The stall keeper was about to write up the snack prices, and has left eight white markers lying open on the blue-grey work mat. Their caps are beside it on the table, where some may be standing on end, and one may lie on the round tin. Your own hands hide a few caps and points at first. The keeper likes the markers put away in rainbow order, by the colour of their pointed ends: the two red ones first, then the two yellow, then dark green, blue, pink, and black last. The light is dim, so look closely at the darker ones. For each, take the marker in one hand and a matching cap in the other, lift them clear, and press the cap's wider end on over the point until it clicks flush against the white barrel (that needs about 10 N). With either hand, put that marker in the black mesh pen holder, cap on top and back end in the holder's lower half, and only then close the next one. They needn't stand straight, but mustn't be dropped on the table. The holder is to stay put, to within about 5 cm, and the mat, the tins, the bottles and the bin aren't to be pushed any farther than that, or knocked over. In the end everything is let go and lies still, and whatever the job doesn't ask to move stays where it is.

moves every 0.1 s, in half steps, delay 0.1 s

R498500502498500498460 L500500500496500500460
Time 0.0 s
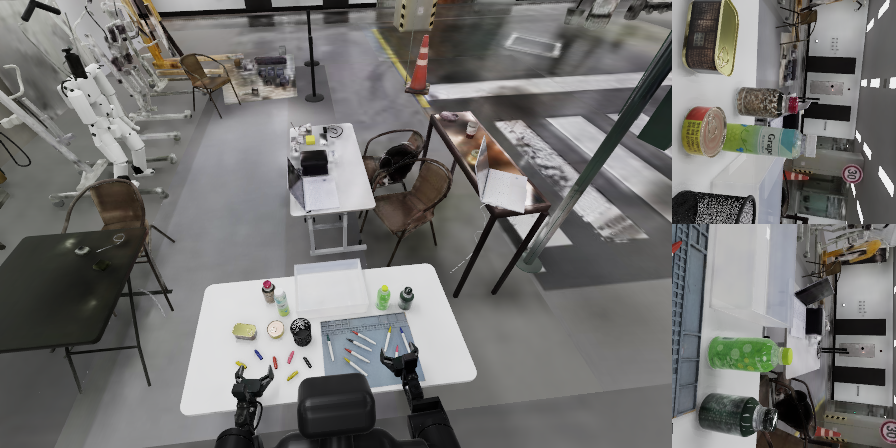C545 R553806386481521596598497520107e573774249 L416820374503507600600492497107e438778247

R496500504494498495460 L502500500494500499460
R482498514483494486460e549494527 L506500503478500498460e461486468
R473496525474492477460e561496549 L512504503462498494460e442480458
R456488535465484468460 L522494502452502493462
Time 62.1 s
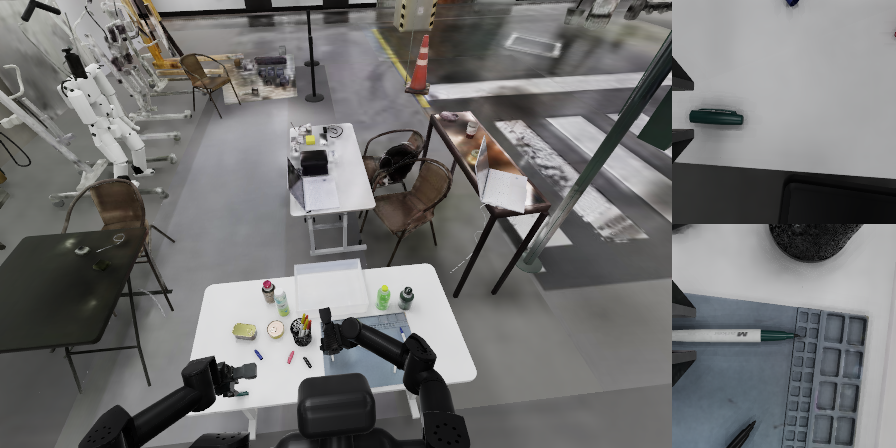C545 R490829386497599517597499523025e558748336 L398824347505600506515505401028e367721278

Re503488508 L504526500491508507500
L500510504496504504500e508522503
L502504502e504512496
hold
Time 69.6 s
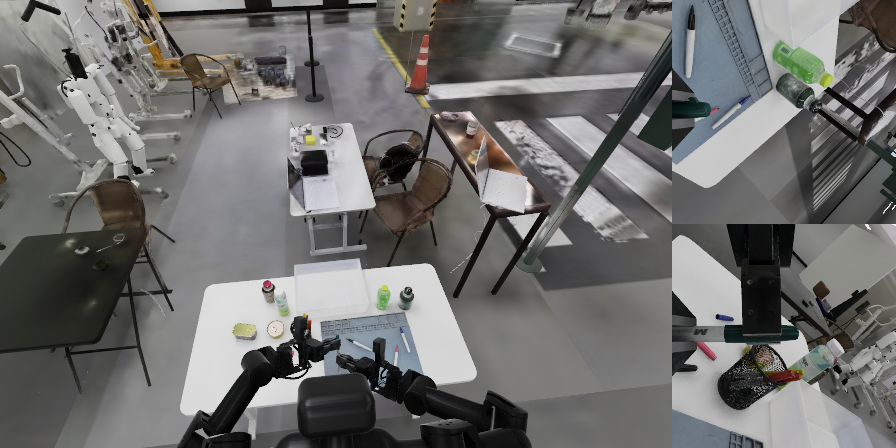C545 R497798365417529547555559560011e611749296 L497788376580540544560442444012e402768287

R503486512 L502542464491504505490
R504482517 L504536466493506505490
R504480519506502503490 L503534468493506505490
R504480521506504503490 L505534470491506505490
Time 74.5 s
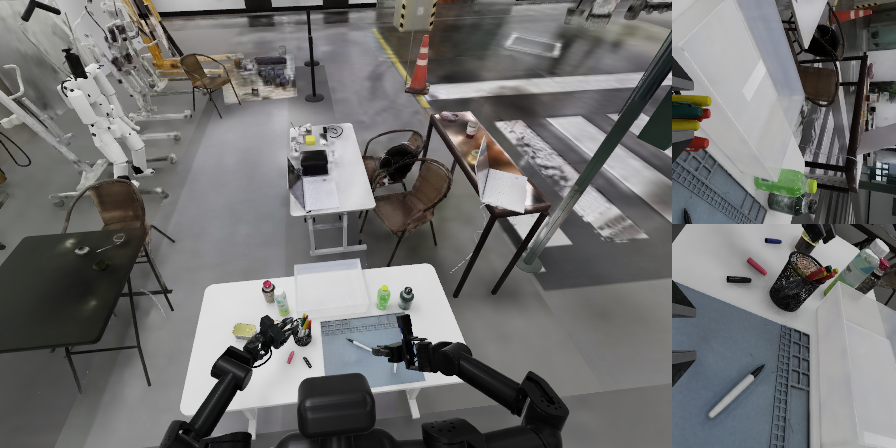C545 R536798375438571534577548541025e622727299 L452801404563534569575496434029e392762285

R625550586474508457500 L450496477452482497500
R616568577473508455500 L448492478448478496500
R611578570471510455500e419532602 L444490482446474498500
R577578553472510457500e405528598 L443494484448470500500
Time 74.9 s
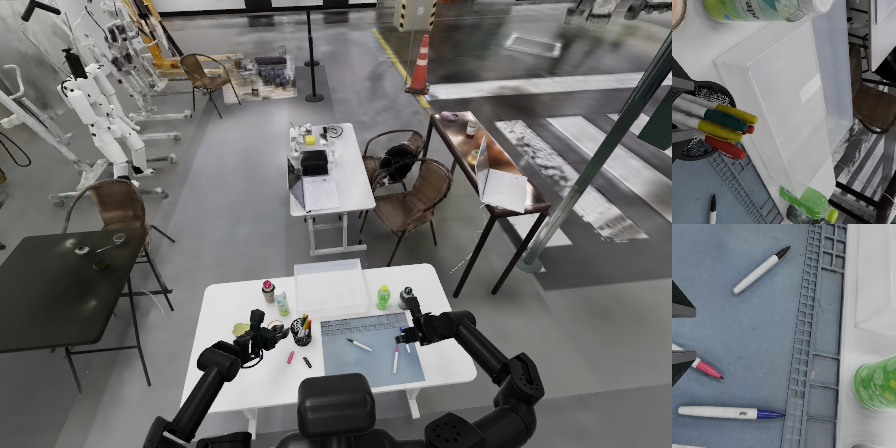C545 R562812390468593518592526529025e612730315 L442802397555557560583471452029e387756285

R548574535472510457500 L443498488450468501500
R522558518478506465500 L445516484449464503500
R505542509485506474500 L445528486451460503500e539520546
R504522504494504485500 L451540485453458503500
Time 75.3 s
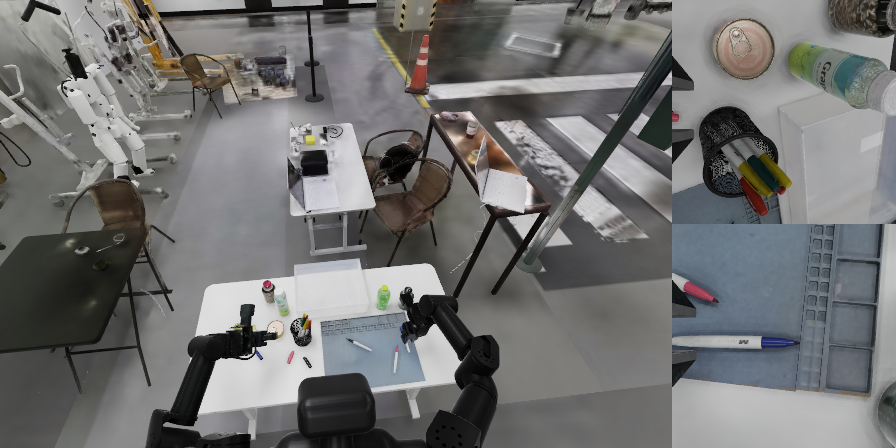C545 R572828396498600501598502520025e593735332 L428807390538582543592461494029e390756294

R500508502 L450548482455456505500
R504500502 L454552481457456509500
Re499486508 L452554479456454513500e510498517
Re499484508 L466554480460454514500e510500515
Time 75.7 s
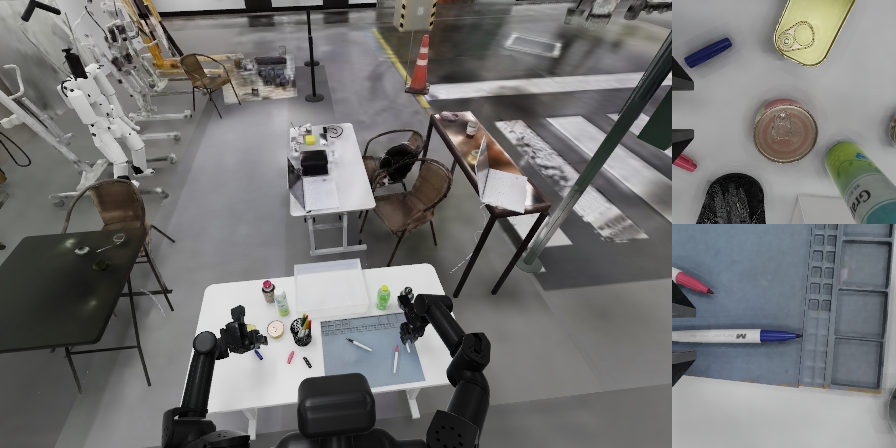C545 R571829395499600500598501520025e589735334 L418816387522594526590470532029e396759299

R506496505 L468556480462454520500
R500496504 L489548489468460517500
R498496504 L506540497476466514500
L508524501487480511500e508496517
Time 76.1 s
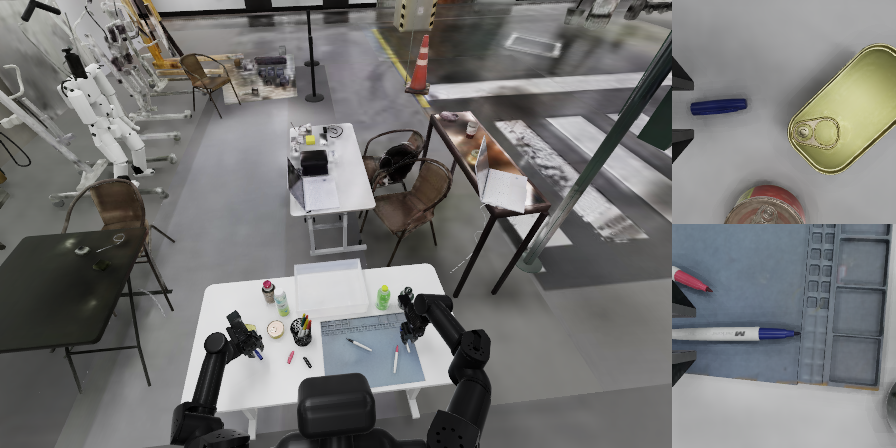C545 R572829396500600500598500520025e590734335 L412826383504600505576494564029e400761302

L510512501493492505500e491486511
L496502502495498506500
Re497490506
Re497490506
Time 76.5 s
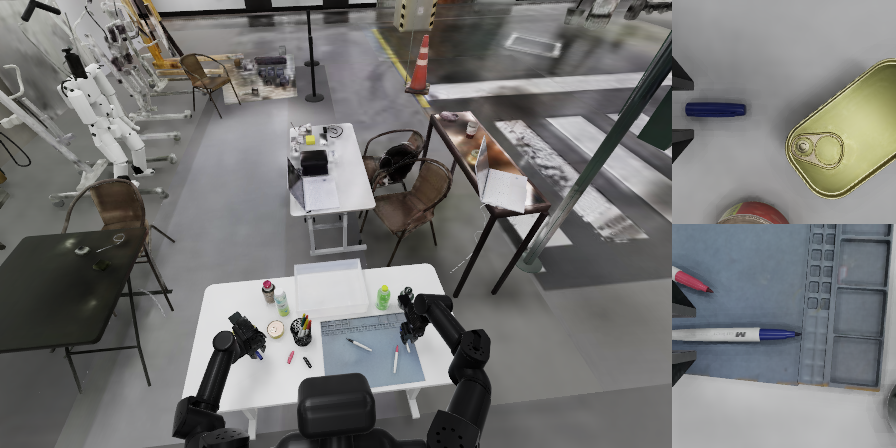C545 R571829396499600500598501520025e590733335 L413829384500600500571500570029e401760304

R504500500
hold
hold
hold
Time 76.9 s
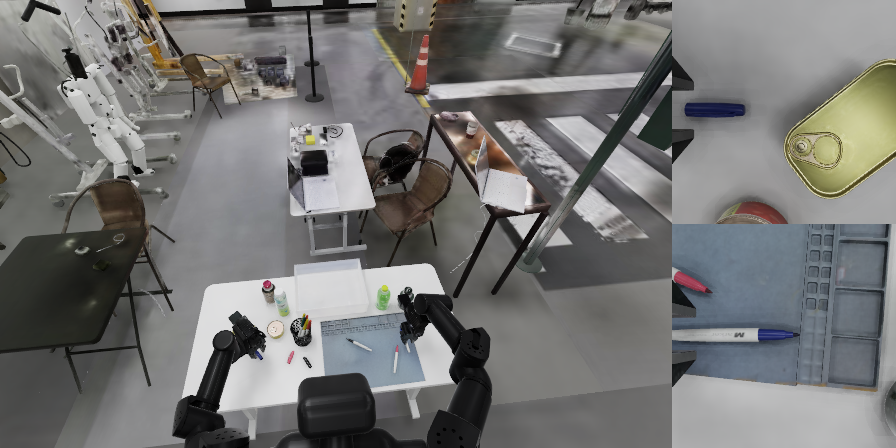C545 R572828396500600500598500520025e590732335 L413829384500600500571500570029e401760304

hold
hold
hold
R500502502 L500504500
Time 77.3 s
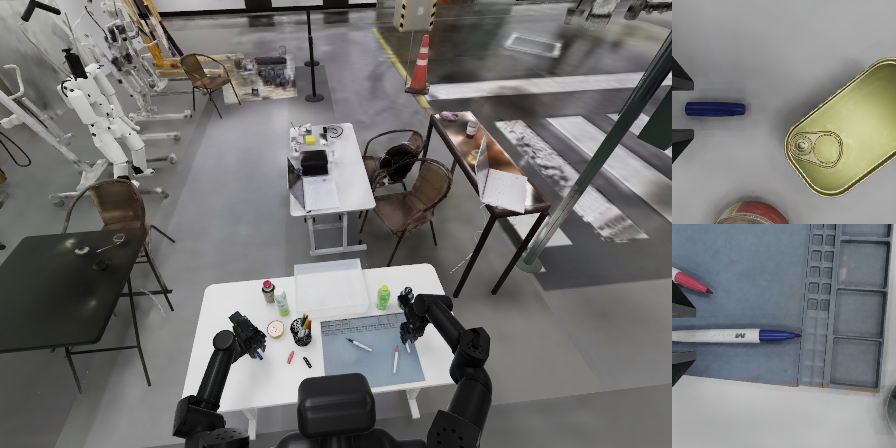C545 R572829396500600500598500520025e590732335 L413829384500600500571500570029e401760304

R500506502 L498506502
R501520508498500500500 L495520506
R499534512 L493532509e492484515
R497540512 L491540511e496482522
